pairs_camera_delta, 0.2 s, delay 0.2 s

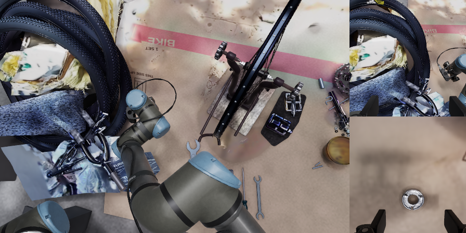R -87 -1 1192, 16 20 97, -20 -95 23, 73. L -497 -29 547, 24 -29 93, 96 23 -18, 87. Camera 1217, -12 -21 -97

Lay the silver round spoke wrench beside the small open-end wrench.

R: position x=+5 y=+0 z=+5 rotation rx=-1.0 ry=-4.9 rz=+1.8 grip=-1 | L: grip=+1
